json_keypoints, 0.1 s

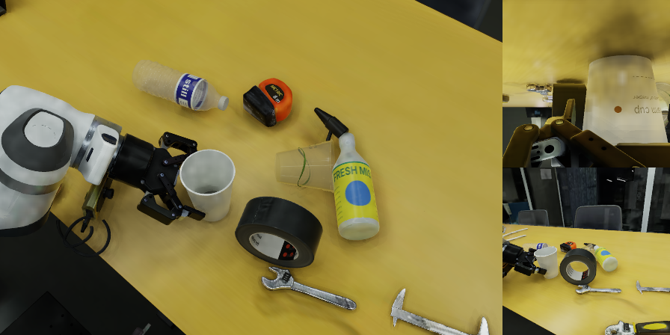R 410 192 41, 49 -73 -48, 83 55 0, 88. Camera 124 -171 796, 41 38 -83, 69 -73 0
{"arm": {"points": [351.4, 279.9, 97.9, 364.6, 162.1, 40.8, 454.9, 221.7, 41.0]}}

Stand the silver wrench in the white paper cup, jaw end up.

{"arm": {"points": [351.5, 280.2, 103.2, 364.7, 162.0, 46.6, 455.0, 221.6, 46.8]}}
